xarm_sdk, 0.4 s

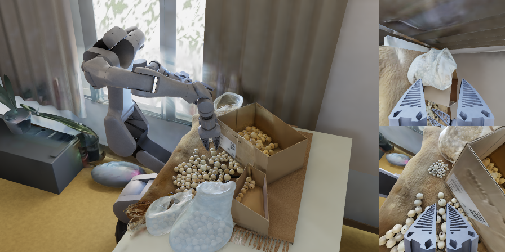R 468 2 63, 4 29 -96, 92 35 15, 30. L 359 268 174, 93 1 -37, 37 -2 93, 119. Camera 880 -1466 1232, -28 78 -56, 94 34 0
right.set_servo_cartesian([468.2, 2.4, 63.3, 171.2, -14.5, 113.1])
right.set_gripper_position(212)
left.set_servo_cartesian([359.2, 267.5, 173.7, 112.0, -1.6, 90.3])
left.set_gripper_position(844)

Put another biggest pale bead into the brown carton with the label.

right.set_servo_cartesian([471.2, 7.2, 48.8, 171.1, -14.5, 113.1])
right.set_gripper_position(218)
